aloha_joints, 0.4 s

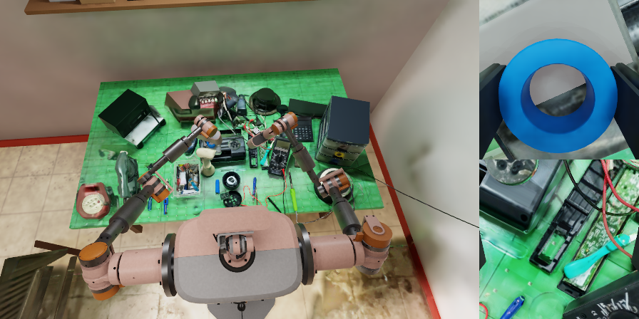R joints 150 -86 -121 -73 32 99 4, 592 -129 201, 36 20 -91, 50 -87 1, 78. L joints -142 -101 145 -49 -30 79 -23, 653 100 120, 20 -9 -97, -41 -91 0, 50. Camera -107 -1 1353, 46 -3 -88, -7 -100 0
[-2.477, -1.763, 2.528, -0.862, -0.526, 1.387, -0.399, 0.64, 2.613, -1.506, -2.110, -1.274, 0.559, 1.723, 0.064, 1.00]

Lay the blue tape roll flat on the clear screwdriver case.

[-2.475, -1.762, 2.530, -0.858, -0.525, 1.383, -0.399, 0.19, 2.613, -1.506, -2.110, -1.274, 0.559, 1.723, 0.064, 1.00]
